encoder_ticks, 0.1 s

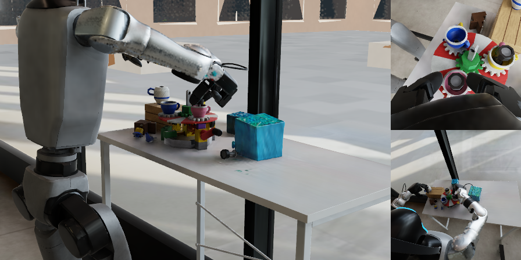R joints -65 -33 60 17 17 38 4, 362 -13 123, -25 65 -71, 94 35 -2, 34, tips -26 57 126, -26 98 118, -53 38 50. L joints -35 77 -32 -4 -16 1 -8, 326 166 208, -7 -60 -80, 85 -45 27, 15, tips 20 71 120, 21 91 122, 50 39 48. Camera -589 -1060 372, 65 72 -22, 74 -67 1
1312,1677,2733,2238,2243,2480,2098,34,-26,57,126,-26,98,118,-53,38,50,1653,2927,1679,2003,1866,2063,1951,15,20,71,120,21,91,122,50,39,48

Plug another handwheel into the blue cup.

1300,1652,2728,2230,2246,2475,2120,40,-26,58,126,-26,97,118,-53,38,50,1653,2927,1679,2003,1866,2063,1951,23,20,72,120,21,91,122,50,39,48
